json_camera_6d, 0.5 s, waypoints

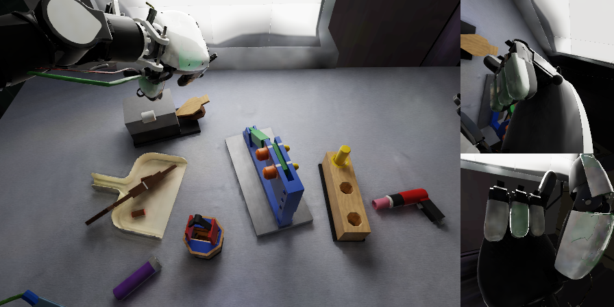R 281 -91 302, -58 -57 -58, -6 74 -67, 23, tips 47 96 69, 48 48 72, 23 73 8, 36 71 -7, 49 71 -22. L -116 -129 533, -5 57 82, 77 -50 39, 38, tips 27 -105 77, 27 -40 80, 18 -73 13, 35 -70 1, 50 -70 -13. Camera 500, -4 -57 -82
{"right": {"position": [0.281, -0.091, 0.302], "rotation": [-0.813, 0.349, 0.467, -0.064, 0.743, -0.666], "gripper": 0.023, "thumb": [0.047, 0.096, 0.069], "index": [0.048, 0.048, 0.072], "middle": [0.023, 0.073, 0.008], "ring": [0.036, 0.071, -0.007], "little": [0.049, 0.071, -0.022]}, "left": {"position": [-0.116, -0.129, 0.533], "rotation": [-0.630, -0.657, 0.413, 0.775, -0.497, 0.391], "gripper": 0.038, "thumb": [0.027, -0.105, 0.077], "index": [0.027, -0.040, 0.080], "middle": [0.018, -0.073, 0.013], "ring": [0.035, -0.070, 0.001], "little": [0.050, -0.070, -0.013]}}

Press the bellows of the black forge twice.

{"right": {"position": [0.280, -0.090, 0.302], "rotation": [-0.813, 0.348, 0.466, -0.064, 0.744, -0.665], "gripper": 0.029, "thumb": [0.047, 0.095, 0.069], "index": [0.048, 0.049, 0.071], "middle": [0.023, 0.073, 0.008], "ring": [0.036, 0.071, -0.007], "little": [0.049, 0.071, -0.022]}, "left": {"position": [-0.081, -0.142, 0.562], "rotation": [-0.693, -0.548, 0.468, 0.721, -0.527, 0.451], "gripper": 0.044, "thumb": [0.027, -0.105, 0.077], "index": [0.027, -0.040, 0.080], "middle": [0.018, -0.073, 0.013], "ring": [0.035, -0.070, 0.001], "little": [0.050, -0.070, -0.013]}}
